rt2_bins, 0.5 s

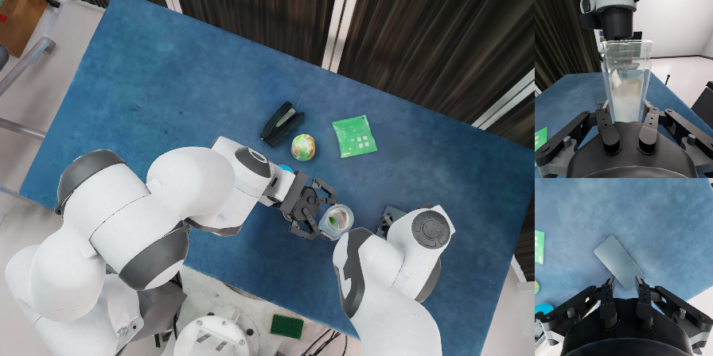R 457 -237 93, -1 0 -100, -49 -87 0, 40. L 432 -98 96, 7 -93 -35, -100 -7 0, 59. Camera 218 -64 1473, 16 11 -98, 53 -85 -1

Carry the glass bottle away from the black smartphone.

0 128 130 129 128 128 127 136 131 143 176 128 128 128 196
